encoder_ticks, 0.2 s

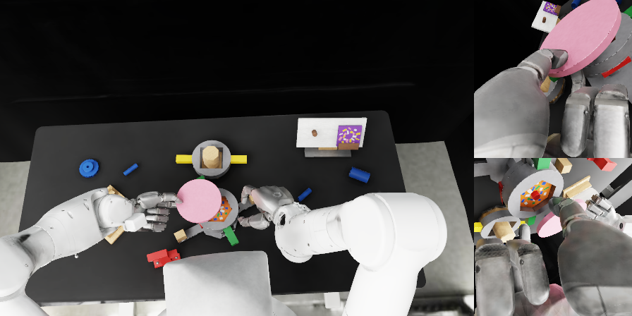R joints 149 -11 -80 128 -6 -47 6, 392 -72 179, 6 48 -88, -96 25 7, 39, tips -58 -67 200, -54 -115 198, -30 -76 98, -10 -80 91, 9 -86 81. L joints 115 -43 -55 93 51 9 -26, 442 95 159, 5 -100 -3, -16 2 -99, 8, tips -41 87 188, -41 103 188, -25 80 97, -5 82 92, 13 87 82. Camera 69 -34 1240, 41 -3 -91, -10 -99 -2
3745,1927,1141,3508,1982,1508,2112,39,-58,-67,200,-54,-115,198,-30,-76,98,-10,-80,91,9,-86,81,3362,1563,1428,3101,2626,2150,1758,8,-41,87,188,-41,103,188,-25,80,97,-5,82,92,13,87,82

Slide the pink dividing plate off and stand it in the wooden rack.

3744,1920,1143,3506,1975,1512,2107,42,-58,-68,199,-53,-114,198,-30,-76,98,-10,-80,91,9,-86,81,3367,1567,1420,3102,2630,2157,1762,0,-41,87,188,-41,103,188,-25,80,97,-5,82,92,13,87,82
